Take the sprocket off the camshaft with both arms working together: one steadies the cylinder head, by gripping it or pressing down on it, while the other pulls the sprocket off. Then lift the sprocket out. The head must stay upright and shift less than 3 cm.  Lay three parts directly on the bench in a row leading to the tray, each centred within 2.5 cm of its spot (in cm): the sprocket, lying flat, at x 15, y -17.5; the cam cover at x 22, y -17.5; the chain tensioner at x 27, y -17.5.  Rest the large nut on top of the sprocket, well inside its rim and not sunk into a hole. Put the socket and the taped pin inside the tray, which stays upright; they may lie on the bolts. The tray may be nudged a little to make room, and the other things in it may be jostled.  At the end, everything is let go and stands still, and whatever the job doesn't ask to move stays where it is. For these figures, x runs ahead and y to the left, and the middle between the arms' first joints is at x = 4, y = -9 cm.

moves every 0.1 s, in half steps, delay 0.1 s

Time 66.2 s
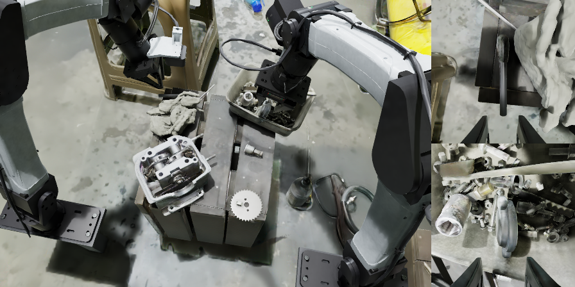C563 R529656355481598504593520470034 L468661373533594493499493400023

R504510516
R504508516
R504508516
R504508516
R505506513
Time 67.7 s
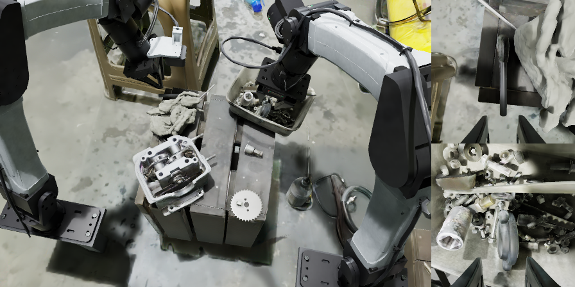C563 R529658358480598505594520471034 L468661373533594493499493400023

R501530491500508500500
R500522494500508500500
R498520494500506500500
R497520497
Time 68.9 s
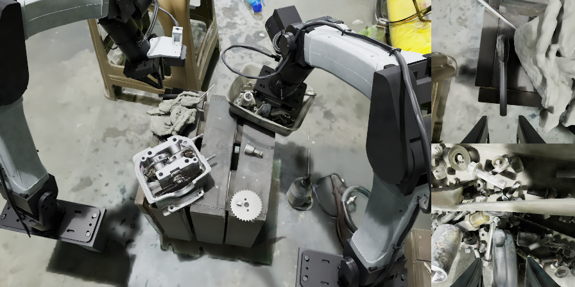C563 R529665359480598507592522468034 L468661373533594493499493400023

R499512487
R499512487
R501512487
R501512487
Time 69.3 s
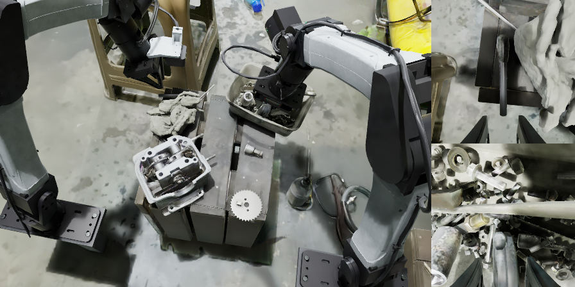C563 R529665359480598507592522468034 L468661373533594493499493400023

R499510487497500497466
R499506492497500499466
R501504493498500496485
R507504491497500497486
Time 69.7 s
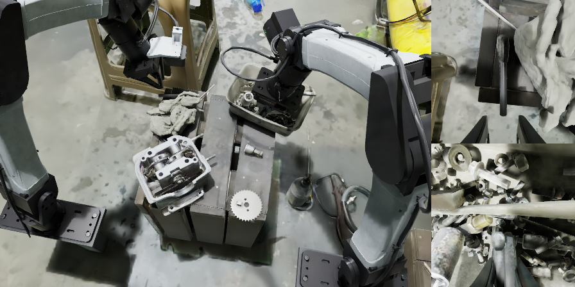C563 R528666359479597508592523468015 L468661373533594493499493400023

R505504491497500497486
R505504491497500497486
R505504491
R505504491
R505504491
R505504491
R505504491
R506504493
R506504493
R505504491
R506498489494500496490
R509492485491500495490
R512474482490500496490
R517456478489500494490
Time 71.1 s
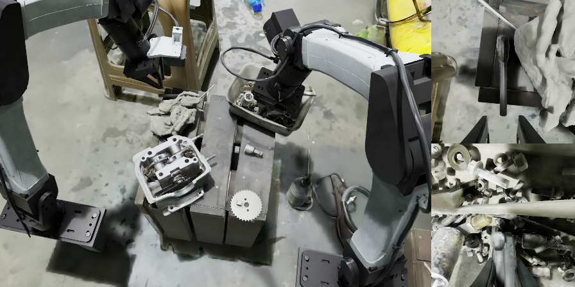C563 R529666358480598507592521467015 L468661373533594493499493400023

R517426484492500497490
R516400491
R512388502504498505490
R511382511512498508490
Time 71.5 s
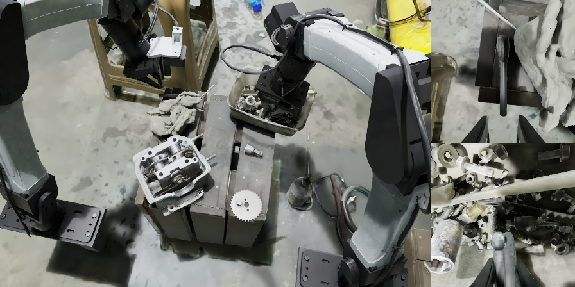C563 R531659355485599500593514466015 L468661373533594493499493400023

R504404516515498511490
R499428518515498511490
R494448518513498510490
R491456521513498510490
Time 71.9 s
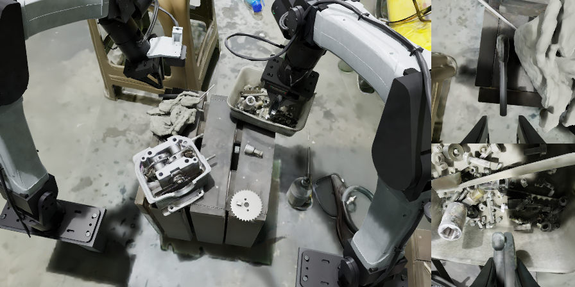C563 R533652354485599500593514466015 L468661373533594493499493400023

R491456525515498511490
R490456528518498512490
R491462525515500511490
R492470518512500508490
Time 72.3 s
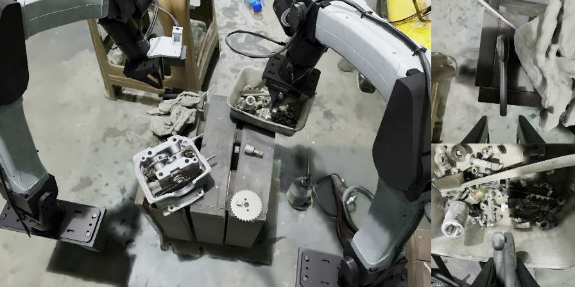C563 R533649356484599502593516466015 L468661373533594493499493400023

R490482513507500508490
R492494506
R496500502
hold
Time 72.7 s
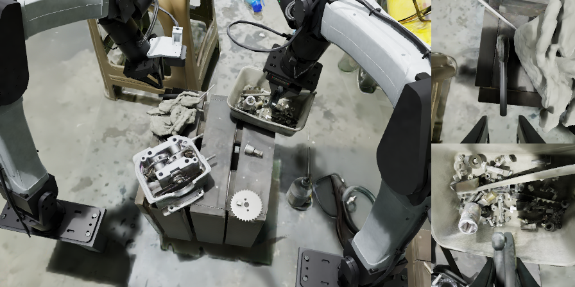C563 R532647357481598506592520467015 L468661373533594493499493400023

hold
hold
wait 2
R488502486506504510490
R473500476513508521490
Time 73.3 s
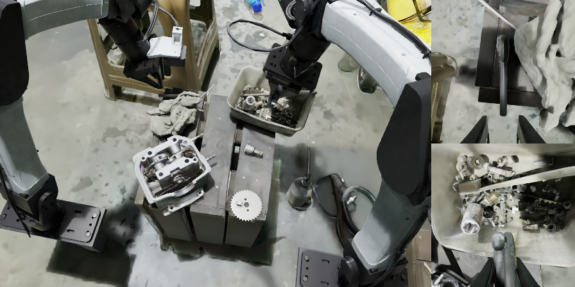C563 R532647357480598507592521467015 L468661373533594493499493400023

R466500453516510528490
R460496449517512532490
R455500447519512535490
R451504449520512537490
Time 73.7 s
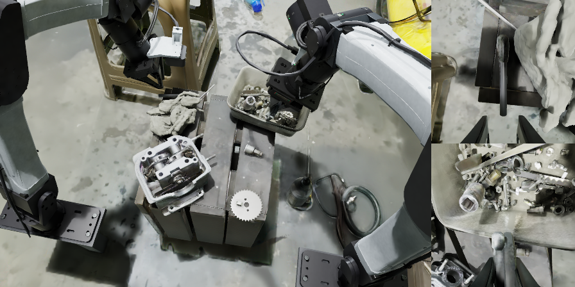C563 R530647347468593515587535465015 L468661373533594493499493400023

R453514454520512537490
R454516461520512537490
R458524465517512536490
R460528467517512536490
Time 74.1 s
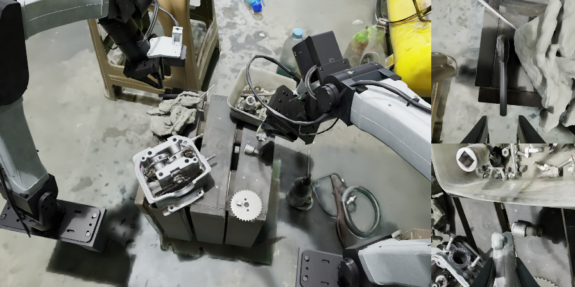C563 R526650336455586524578551464015 L468661373533594493499493400023

R464530471515510533490
R465526473515508531490
R467522483514506529490
R469522487512504525490
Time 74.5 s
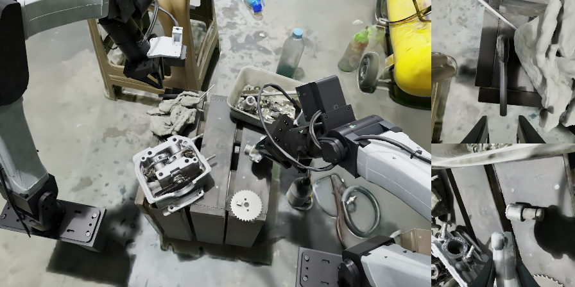C563 R524657329447579530570561463015 L468661373533594493499493400023

R473522492510504520490
R476522495509502516490
R481510501507502512490
R484510502506502510490
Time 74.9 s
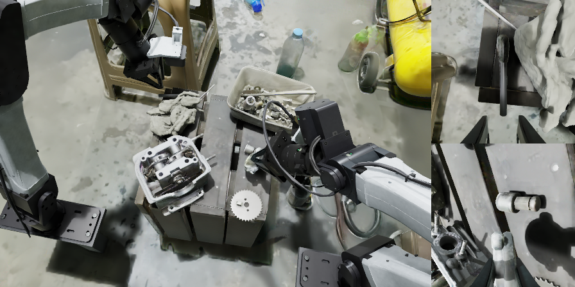C563 R522662325442574533565567464015 L468661373533594493499493400023

R484510504506500508490
R487514499503500507490
R487516501
R489518500
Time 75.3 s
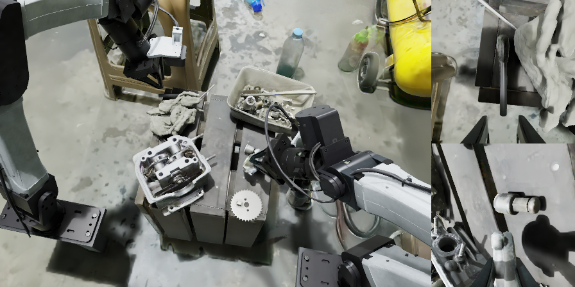C563 R522663325440572535563570465015 L468661373533594493499493400023

R489520500
R490522497
R492524497498498501490
R492520497
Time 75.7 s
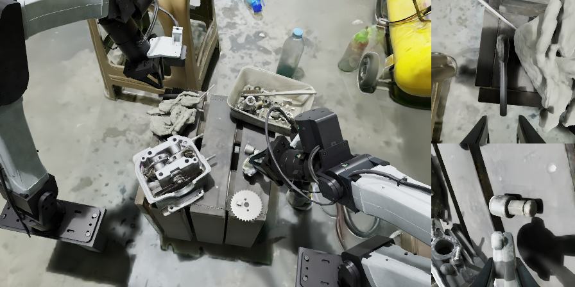C563 R521665325440572535562570465015 L468661373533594493499493400023

R492516497
R490512497
R492510497
R491512495
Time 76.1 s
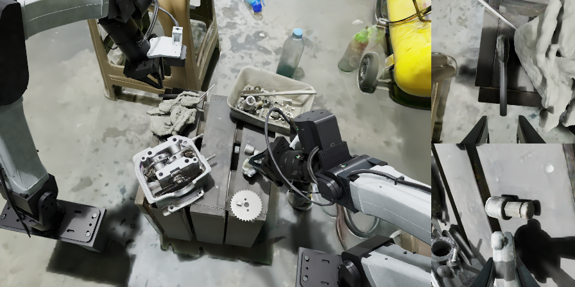C563 R521666326440571535562570465015 L468661373533594493499493400023

R493512494498498501540
R494510496498500501540
R497504499498500501531
hold
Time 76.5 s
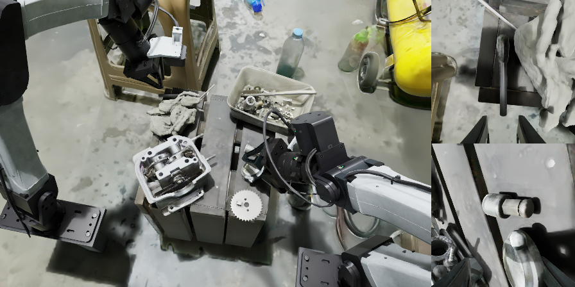C563 R521667325439571535562570465054 L468661373533594493499493400023

hold
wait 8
R514506486494500496500 L504508500
R527510472491498493500 L510516503503502501500
R539500464490496491500 L516528502
